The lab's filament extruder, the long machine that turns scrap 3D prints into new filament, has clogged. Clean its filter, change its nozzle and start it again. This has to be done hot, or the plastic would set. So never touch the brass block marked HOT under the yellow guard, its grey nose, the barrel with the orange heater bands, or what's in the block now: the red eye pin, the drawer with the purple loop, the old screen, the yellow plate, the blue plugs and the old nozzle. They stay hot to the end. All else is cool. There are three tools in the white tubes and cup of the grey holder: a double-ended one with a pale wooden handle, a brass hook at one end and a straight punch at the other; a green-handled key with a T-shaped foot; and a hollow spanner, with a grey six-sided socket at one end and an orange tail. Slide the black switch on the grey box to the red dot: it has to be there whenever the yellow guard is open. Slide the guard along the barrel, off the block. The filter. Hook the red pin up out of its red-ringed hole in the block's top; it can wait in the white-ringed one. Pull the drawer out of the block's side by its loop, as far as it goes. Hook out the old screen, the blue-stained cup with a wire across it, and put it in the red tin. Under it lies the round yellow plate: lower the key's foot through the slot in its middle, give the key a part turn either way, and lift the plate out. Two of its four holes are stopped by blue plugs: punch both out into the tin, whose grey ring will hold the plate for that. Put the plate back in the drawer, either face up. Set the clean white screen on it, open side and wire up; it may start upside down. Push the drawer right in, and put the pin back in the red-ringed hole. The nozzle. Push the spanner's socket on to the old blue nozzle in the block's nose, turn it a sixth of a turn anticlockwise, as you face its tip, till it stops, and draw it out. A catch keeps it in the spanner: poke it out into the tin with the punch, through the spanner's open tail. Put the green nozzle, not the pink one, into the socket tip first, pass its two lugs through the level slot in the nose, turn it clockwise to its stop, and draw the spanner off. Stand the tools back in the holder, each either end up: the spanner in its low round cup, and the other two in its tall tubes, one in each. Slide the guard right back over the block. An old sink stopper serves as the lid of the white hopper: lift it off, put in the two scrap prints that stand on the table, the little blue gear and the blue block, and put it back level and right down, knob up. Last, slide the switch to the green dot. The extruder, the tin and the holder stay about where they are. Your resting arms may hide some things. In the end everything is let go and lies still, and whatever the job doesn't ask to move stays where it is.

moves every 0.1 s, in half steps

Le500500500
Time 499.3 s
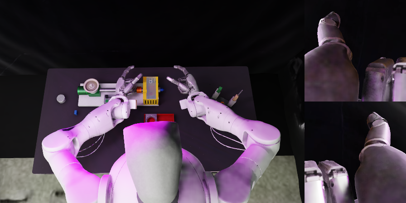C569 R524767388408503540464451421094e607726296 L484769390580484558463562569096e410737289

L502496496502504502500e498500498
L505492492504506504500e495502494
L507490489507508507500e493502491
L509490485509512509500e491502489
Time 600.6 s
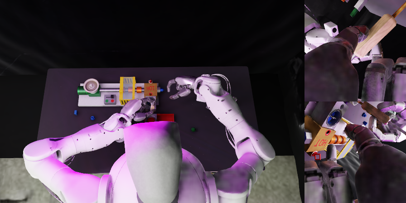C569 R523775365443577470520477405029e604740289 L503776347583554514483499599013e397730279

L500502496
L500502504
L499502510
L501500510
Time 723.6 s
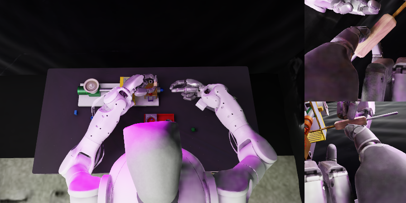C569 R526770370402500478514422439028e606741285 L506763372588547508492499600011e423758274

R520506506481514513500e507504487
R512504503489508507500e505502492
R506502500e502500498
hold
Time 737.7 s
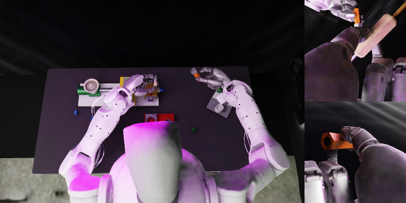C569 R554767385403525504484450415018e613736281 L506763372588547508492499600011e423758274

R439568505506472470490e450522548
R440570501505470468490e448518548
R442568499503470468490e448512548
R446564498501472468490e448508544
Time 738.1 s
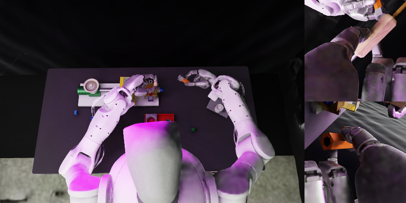C569 R543783385413548484492455411018e602739291 L506763372588547508492499600011e423758274

R450558494501472468490e450504542
R456554492499472468490e451500538
R464548493498474470490e453498536
R470542494498478472490e455496531
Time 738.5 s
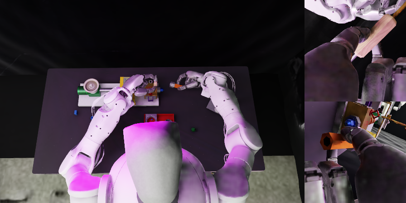C569 R535794384432566468499456410018e592739299 L506763372588547508492499600011e423758274

R476536494498480474490e460496527
R482528495498482478490e464494523
R486520495497486482490e470494520
R490516495499488484490e477494514
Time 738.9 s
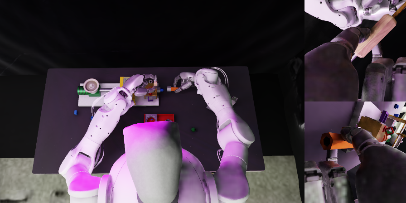C569 R532800382448576460502455411018e585738303 L506763372588547508492499600011e423758274

R492512497499490488490e481496511
R496506500498496494490e487498507
Re496500502
hold
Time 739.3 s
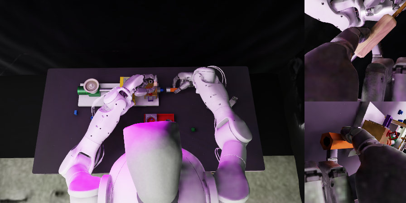C569 R531802382452577458503454411017e583738305 L506763372588547508492499600011e423758274

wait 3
R492498499
R484498499498500500490
R478498498496500500490
R478496500
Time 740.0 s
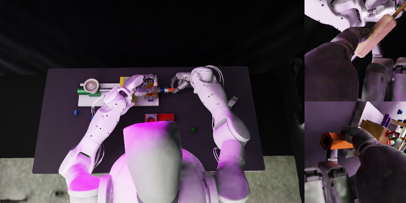C569 R528801382453577457502452412017e581738305 L506763372588547508492499600011e423758274

R480496500
R482498501
R484500501
R484500501
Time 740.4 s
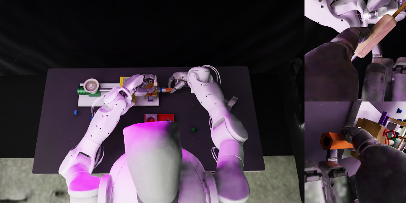C569 R524801382453577457502452412017e580738305 L506763372588547508492499600011e423758274

R486498499502500500490
R492498499506500500490
R498500500512502501490e525502490
R498500502518500501490e531504484
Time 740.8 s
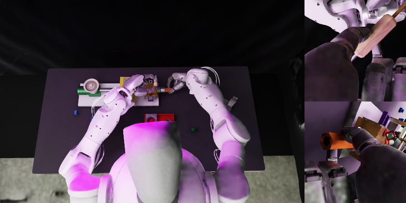C569 R523801382453580462502458409017e582739304 L506763372588547508492499600011e423758274

R500500502518500501490
R498500500518500501490
R498500500518500501490
R498500500518500501490
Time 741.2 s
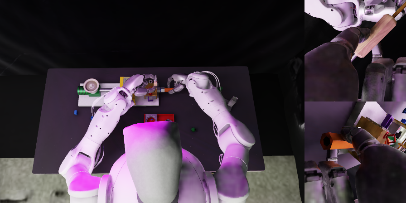C569 R523801382452584473502471404017e587741300 L506763372588547508492499600011e423758274

R498500500520500502490
R498500500520500502490
R498498500518500501490
R498498500518500501490
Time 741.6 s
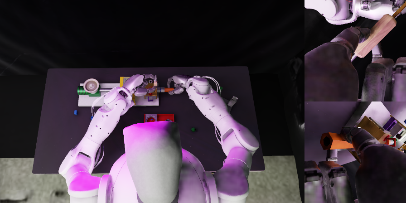C569 R523801382452587485502484401017e591743296 L506763372588547508492499600011e423758274

R498500500518500501490
R498500500518500501490
R498500500518500499490
R498500500518500499490
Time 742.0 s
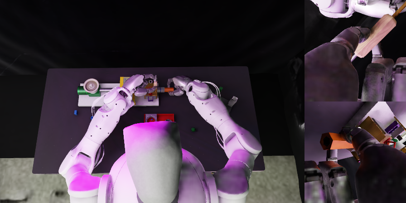C569 R523801382452588497502498400017e594744293 L506763372588547508492499600011e423758274

R498500500518500501490
R496500500520500502490
R496498500520500502490
R498498500518500501490
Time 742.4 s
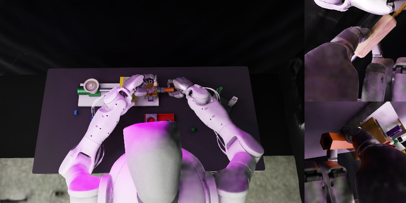C569 R523801382452587510502512401017e596746289 L506763372588547508492499600011e423758274

R496500500518498501490
R496500500518498501490
R496498500518500501490
R496498500520500502490
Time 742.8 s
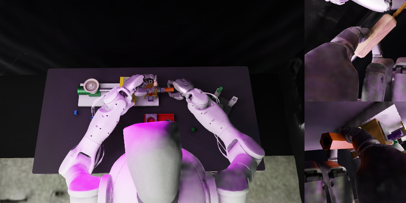C569 R523801382452585521502525403017e597747287 L506763372588547508492499600011e423758274

R496500500520500502490
R496498500518500501490
R496498498518498501490
R496498498518498501490
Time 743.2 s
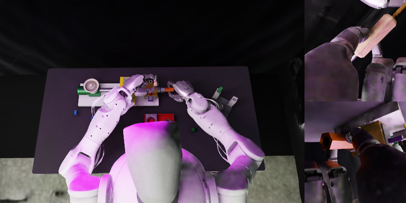C569 R523801383451581533502538408017e597749285 L506763372588547508492499600011e423758274

R496498500518498501490
R496498500518500501490
R496500498518500501490
R496500498518498499490
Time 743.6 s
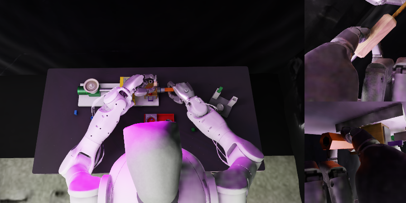C569 R523801383451576543502550414017e597750283 L506763372588547508492499600011e423758274

R494498500518498499490
R494498500516500501490
R498500498504500502490
R502500498494498502490
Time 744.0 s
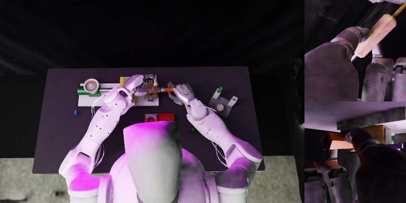C569 R523801383451573548501556417017e596751283 L506763372588547508492499600011e423758274

R506498498
R508498499
R508500501
R508500501498500500490
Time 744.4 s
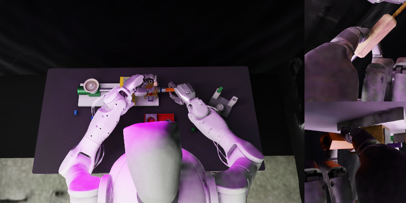C569 R525801382450573546502554416017e597750283 L506763372588547508492499600011e423758274

R508498501e510490505
R508498501
R508498501
R506500500
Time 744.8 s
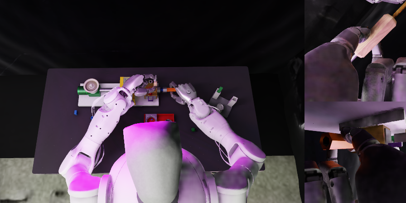C569 R526801382451574546502554416017e599749283 L506763372588547508492499600011e423758274

R504500500498500500490
R506500500
R508498501
R508498501
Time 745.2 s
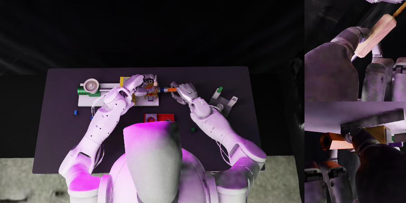C569 R527801383451574545502553415017e599748283 L506763372588547508492499600011e423758274

R506498500
R506500500498500500490
R506500500
hold
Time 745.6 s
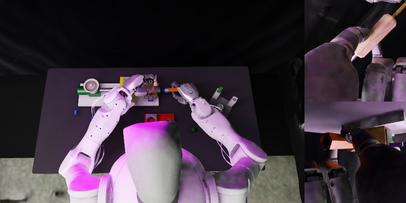C569 R529801383451575545502552415017e600748283 L506763372588547508492499600011e423758274

hold
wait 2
L502498498e500500500
L508492495500502496492e500498502
L519484491499506492492e497496508
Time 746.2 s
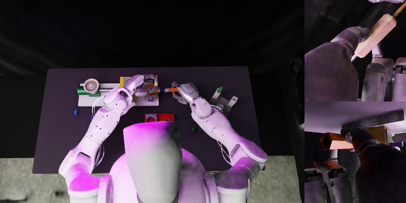C569 R529801383451575545502552415017e600748283 L508762371589545506493500600011e423758275

L527476486497508490492e497492512
L536470481495510488492e497490514
L542466475493512485492e497488518
L546462472491512485492e496486520
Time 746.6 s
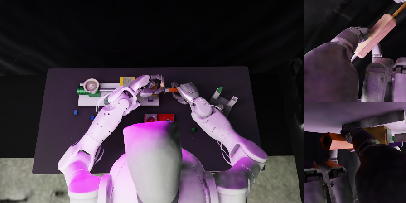C569 R529801383451575545502552415017e600748283 L516755366593536497501505600011e422756278

L549458466489514483492e496484522
L551456462487516481492e496482524
L552458458485518483492e496480526
L550460452481520482492e494476528
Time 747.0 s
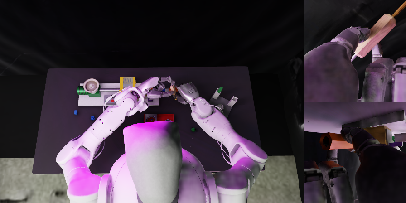C569 R529801383451575545502552415017e600748283 L527746357596522482515515598011e421752283

L548462450477518482492e494474528
L546466448475518484492e494472528
L542472447471518486492e494470528
L538478447469518489492e494468528
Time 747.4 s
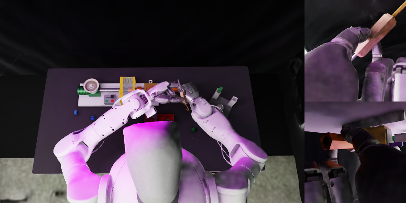C569 R529801383451575545502552415017e600748283 L537739346594505466531532590011e420746289

L534484449467518491492e492466527
L528490450464516493492e492466525
L524498454460514497492e490464523
L519506457458512499492e490462523
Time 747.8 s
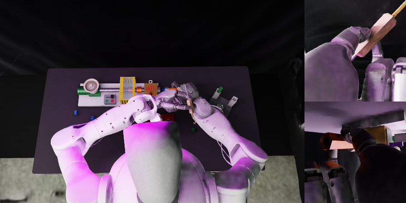C569 R529801383451575545502552415017e600748283 L543737335589489456543554573011e418738294

L513512461458508503492e490462521
L509518465457506505492e491462517
L505524468457506507492e491462517
L498528472457504511492e491462515
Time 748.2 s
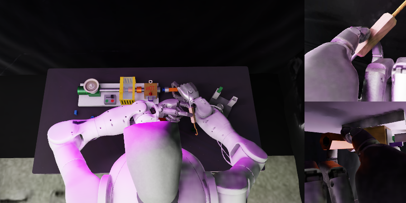C569 R529801383451575545502552415017e600748283 L544741327588478458543576549011e416730298

L494534477457500513492e491462513
L491536481457498513492e491462511
L487538483459496513492e491464511
L483540487461496515492e491464507
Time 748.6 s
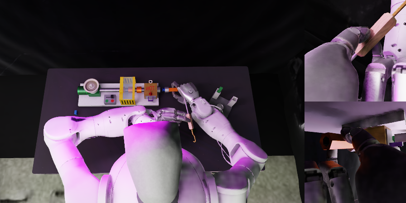C569 R529801383451575545502552415017e600748283 L542749323591474467534591522011e414722301

L481540490463494515492e491466507
L479540490465492515492e492468505
L477538492469492516492e494472504
L476534494471492514492e494474504
